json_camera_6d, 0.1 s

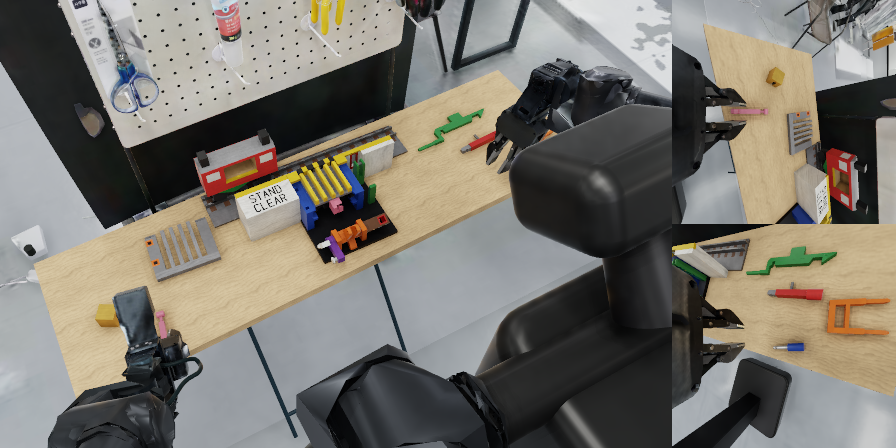R 325 -123 1178, -25 63 73, 66 66 -34, 23. L -289 197 985, -21 -12 97, 95 -26 17, 24. Camera 1080, 0 -56 -83
{"right": {"position": [0.325, -0.123, 1.178], "rotation": [0.704, -0.402, 0.586, 0.664, 0.665, -0.343], "gripper": 0.023}, "left": {"position": [-0.289, 0.197, 0.985], "rotation": [-0.234, -0.957, -0.171, 0.950, -0.262, 0.171], "gripper": 0.024}}

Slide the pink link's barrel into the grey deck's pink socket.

{"right": {"position": [0.356, -0.137, 1.193], "rotation": [0.698, -0.408, 0.589, 0.680, 0.635, -0.366], "gripper": 0.024}, "left": {"position": [-0.291, 0.194, 0.985], "rotation": [-0.232, -0.957, -0.175, 0.950, -0.262, 0.172], "gripper": 0.024}}
